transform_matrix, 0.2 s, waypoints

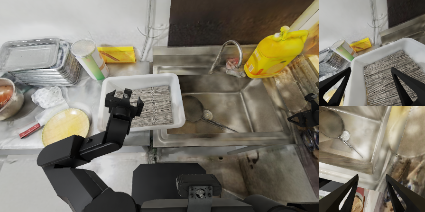R 365 -594 114, 31 9 -95, 27 -96 0, 65. L 422 225 237, 94 0 -35, -12 -94 -32, 99. Camera 128 90 750, 43 -1 -90, -1 -100 1
right matrix: 0.911 0.269 0.311 0.365 0.254 -0.963 0.089 -0.594 0.324 -0.002 -0.946 0.114; gripper: 0.065
left matrix: 0.331 -0.121 0.936 0.422 -0.345 -0.939 0.000 0.225 0.878 -0.323 -0.352 0.237; gripper: 0.099

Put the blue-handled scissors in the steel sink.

right matrix: 0.924 0.214 0.316 0.353 0.202 -0.977 0.070 -0.625 0.324 -0.001 -0.946 0.122; gripper: 0.066
left matrix: 0.331 -0.122 0.936 0.422 -0.345 -0.939 0.000 0.224 0.878 -0.323 -0.353 0.235
